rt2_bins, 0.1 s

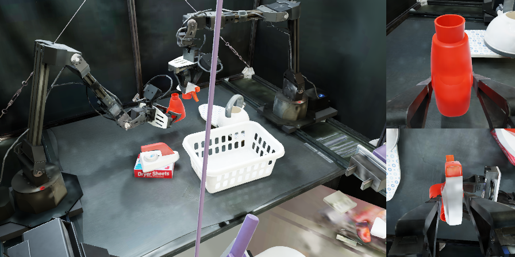R 75 -44 214, -2 4 -100, -29 96 5, 27. L 143 -25 88, 25 -94 -24, -97 -26 2, 45. Camera -778 414 699, 73 -41 -55, -49 -87 0

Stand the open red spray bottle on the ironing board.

0 117 126 128 129 130 118 255 129 123 127 128 128 128 254
